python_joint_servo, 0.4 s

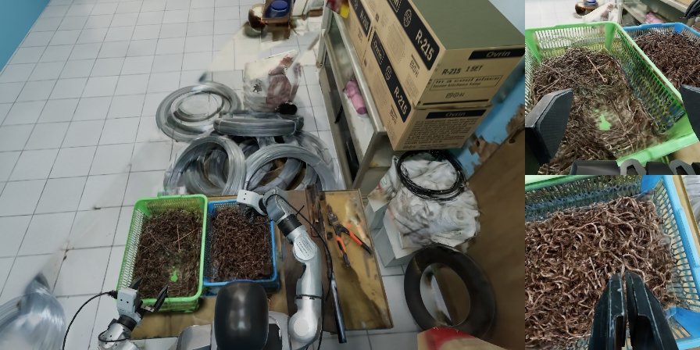R joints -104 -29 71 51 46 39 69, 388 4 120, 12 59 -80, 97 -23 -2, 2. L joints 15 45 92 -43 -36 81 -79, 163 286 151, 89 -36 -28, -35 -93 6, 82. Camera -99 -47 1057, 57 -1 -82, -6 -100 -3
right.servo_j([-1.812, -0.512, 1.238, 0.898, 0.800, 0.679, 1.200])
right.gripper.move(0.002)
left.servo_j([0.265, 0.781, 1.610, -0.755, -0.635, 1.408, -1.385])
left.gripper.move(0.082)

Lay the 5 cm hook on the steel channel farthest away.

right.servo_j([-1.791, -0.600, 1.220, 0.786, 0.838, 0.774, 1.114])
right.gripper.move(0.000)
